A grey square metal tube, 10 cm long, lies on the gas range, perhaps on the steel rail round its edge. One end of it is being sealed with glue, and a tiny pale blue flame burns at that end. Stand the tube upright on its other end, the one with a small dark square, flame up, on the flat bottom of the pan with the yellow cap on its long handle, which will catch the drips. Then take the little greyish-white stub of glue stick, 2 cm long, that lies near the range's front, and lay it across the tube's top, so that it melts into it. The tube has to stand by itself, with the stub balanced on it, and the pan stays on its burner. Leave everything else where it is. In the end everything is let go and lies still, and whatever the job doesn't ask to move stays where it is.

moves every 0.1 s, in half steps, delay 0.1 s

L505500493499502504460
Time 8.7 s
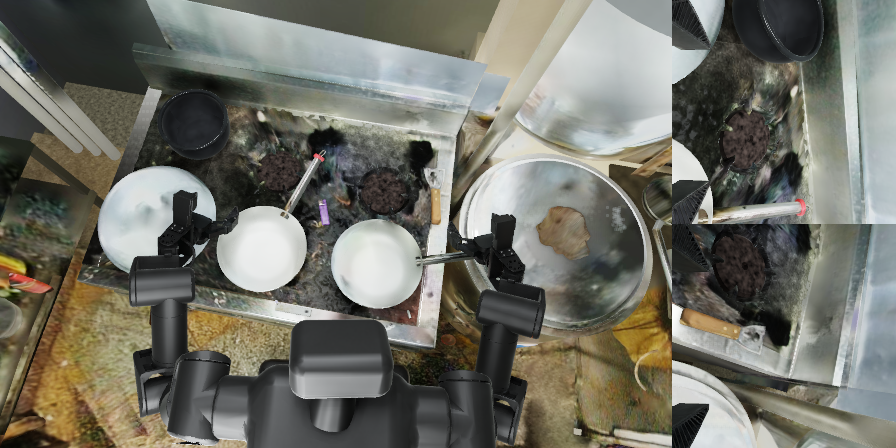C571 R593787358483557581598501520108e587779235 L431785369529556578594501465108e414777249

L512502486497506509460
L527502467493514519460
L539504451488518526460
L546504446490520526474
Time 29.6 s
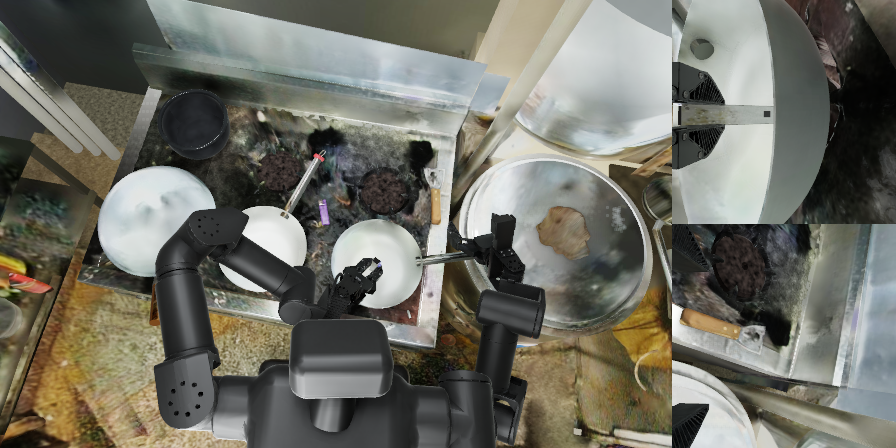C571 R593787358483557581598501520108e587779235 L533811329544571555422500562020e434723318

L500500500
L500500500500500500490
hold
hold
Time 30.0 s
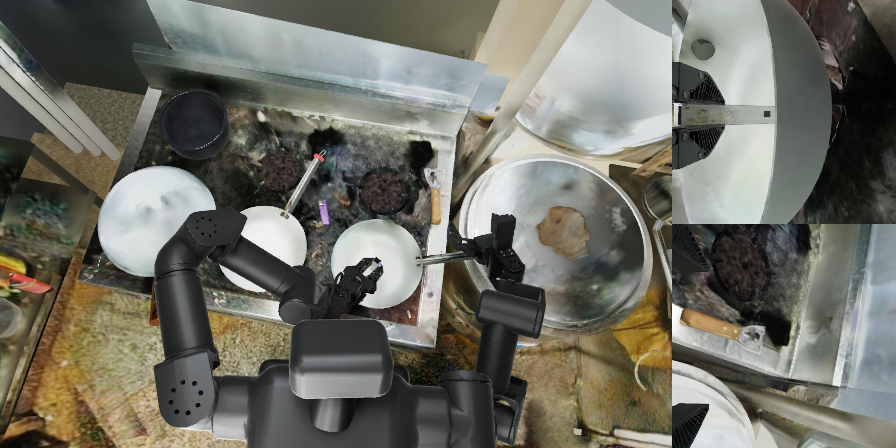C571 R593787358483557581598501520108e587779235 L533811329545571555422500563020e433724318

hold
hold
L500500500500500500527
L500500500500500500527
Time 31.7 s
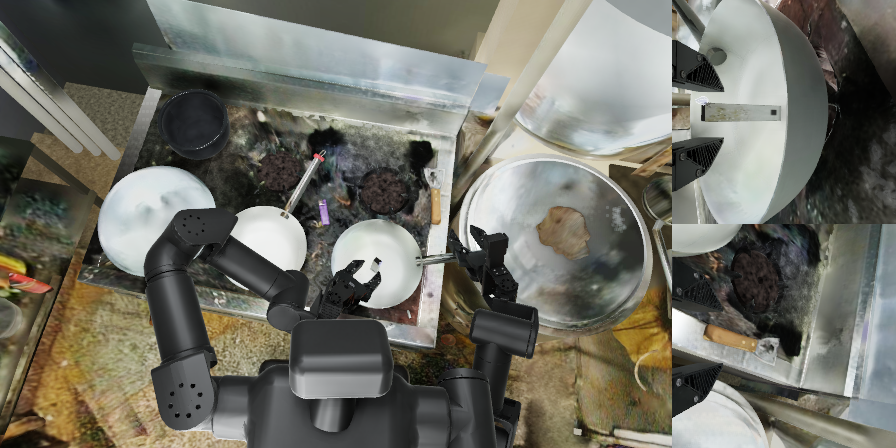C571 R588790346482556581598500521040e582779220 L528802323544571555422500562044e427719317

R477526429e483476405 L469450470
R488522449 L480466479
R484522452496498499500 L473470484
R479520443 L459464484
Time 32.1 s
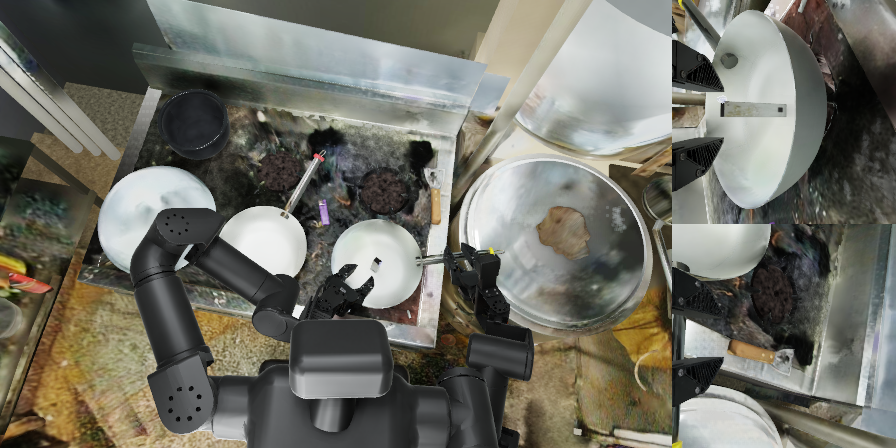C571 R583794335482556581598500522037e578775206 L522794319544571555422500562044e421715315

R477526429 L452458481e439480475
R486520450e495460432 L470472487e459492482
R486522450e505450432 L466482489
R482522440 L449484488
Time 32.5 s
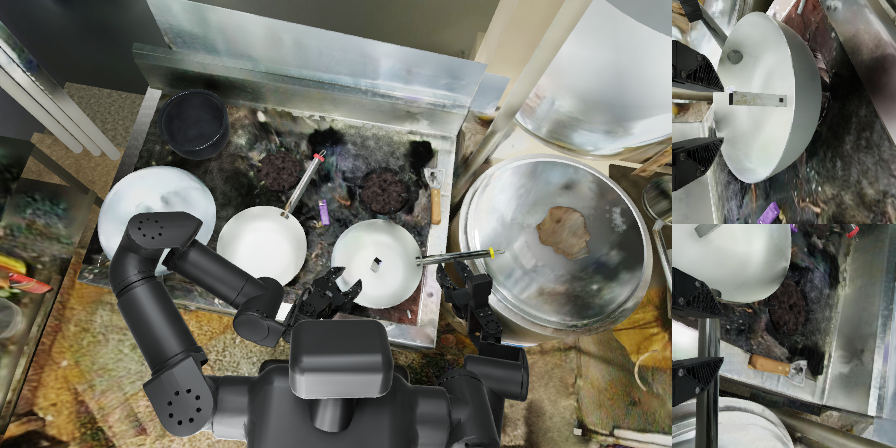C571 R579797325482556581598500522037e575767192 L514789316544570555422500562044e411712311

R474530427496498501500 L439486483
R480522451e507442442 L460490488
R480522449e518432447 L466494489
R478524439 L462494488
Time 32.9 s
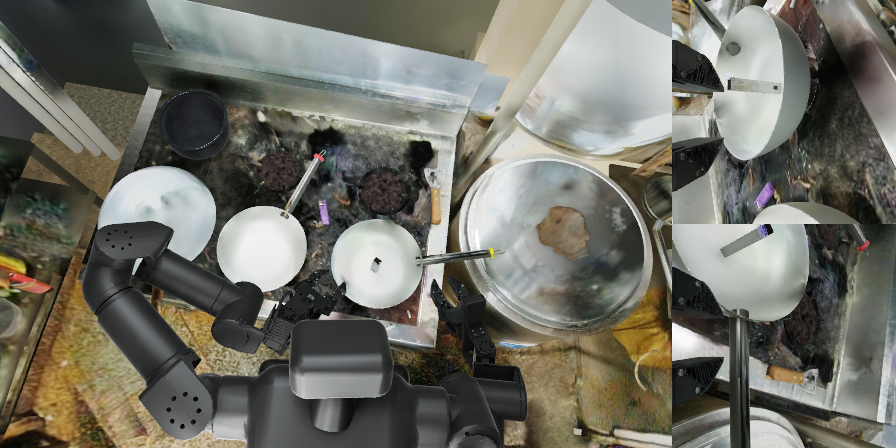C571 R575800315482556581597499523037e574755179 L504787314544570555422500563044e400709303

R470534426 L453496485
R480526449e514434463 L468496491e457506456
R480524449496498501500e530430469 L481498495e471508470
R476526437 L487498496
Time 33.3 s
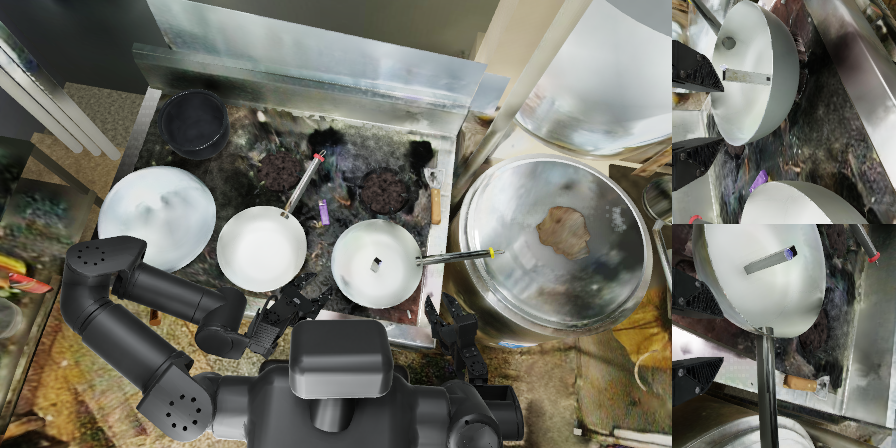C571 R571803306481556581597500523037e574743171 L498787312544571555422500562044e392709296

R472534423 L487498494
R481526446e524442484 L491498495
R474536474e547478505 L498498498
R460544490498496500500
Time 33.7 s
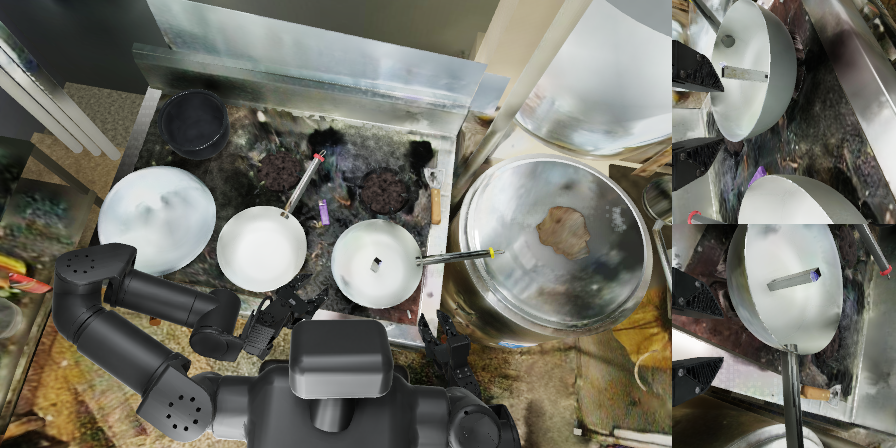C571 R567809295481557580597499523037e577732167 L495786311544571555422500562044e389710292

R459542494
R469530509
R476522516500498502500e529526520
R480516517e536522521
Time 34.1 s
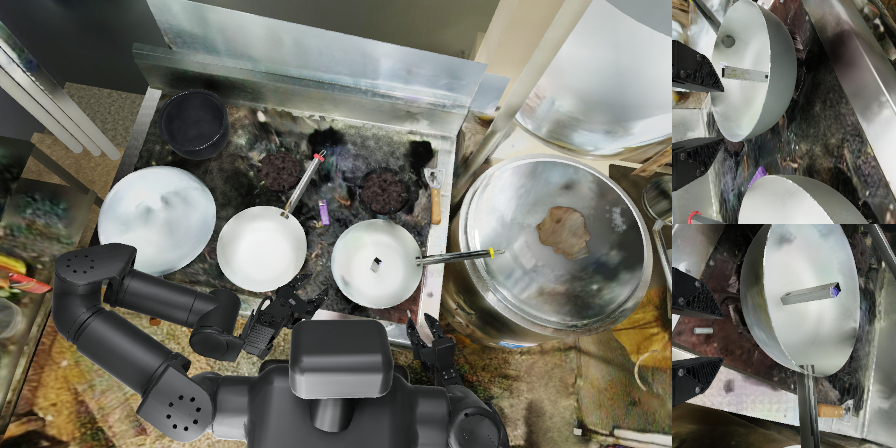C571 R561815295480557579597500524037e580735169 L495786311544571555422500562044e389710292

R484514513
R485512510
R489510508
R489510508
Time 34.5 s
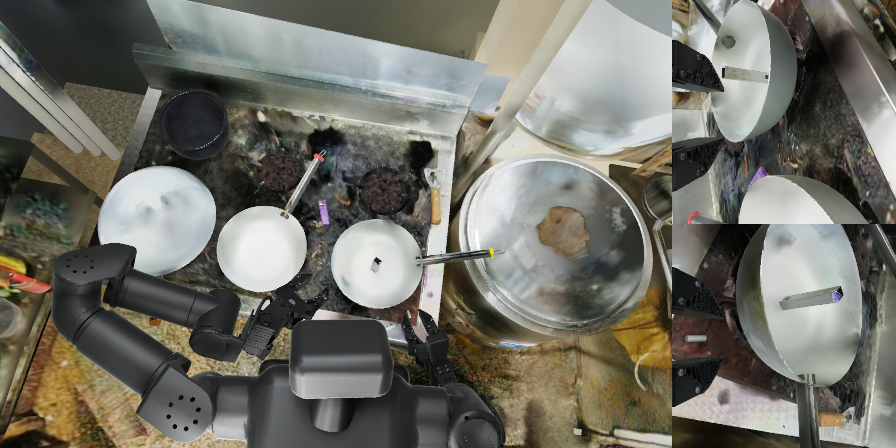C571 R558818298479557579597500525037e584739172 L496786311544571555422500562044e389710292

R491510507e512514512
R491510509e514514512
R491506506
R494502503
